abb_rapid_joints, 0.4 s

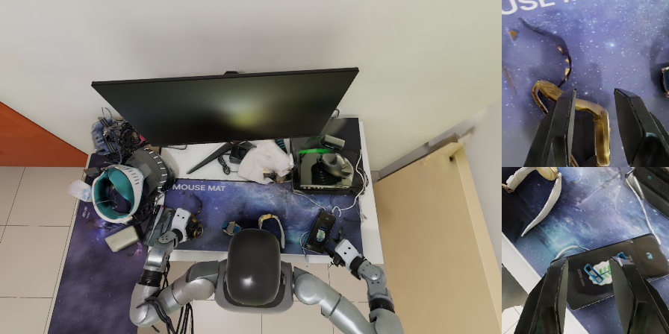R joints 81 -68 -39 -21 50 -28 47, 107 -253 135, 51 56 -65, 74 -67 0, 29. L joints 41 58 39 -39 -64 45 -20, 167 230 71, 56 -36 -74, -35 -92 18, 29. Camera 76 24 1013, 32 1 -95, 6 -100 1
T_ROB_R: MoveAbsJ [80.6,-67.9,-39.4,-20.6,50.0,-28.5,46.7], vmax, fine, tool0;
T_ROB_R: g_MoveTo 29.2;
T_ROB_L: MoveAbsJ [40.5,58.5,38.9,-38.9,-64.2,45.2,-19.5], vmax, fine, tool0;
T_ROB_L: g_MoveTo 29.2;

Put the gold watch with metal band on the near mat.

Stop;
